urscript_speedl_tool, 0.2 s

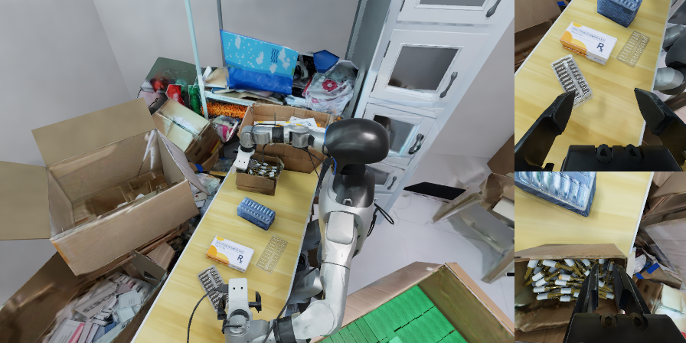R -56 800 745, -15 98 -12, -97 -12 21, 17. L -46 806 256, -2 69 72, 100 -2 5, 82. Camera 920, 0 74 68, 100 0 0

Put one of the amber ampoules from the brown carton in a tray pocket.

speedl(in_tool([-0.006, -0.005, 0.067, -0.01, -0.01, -0.05]), a=5) # right
rq_move(202) # right
speedl(in_tool([0.000, 0.000, 0.000, 0.00, 0.00, 0.00]), a=5) # left
rq_move(0) # left
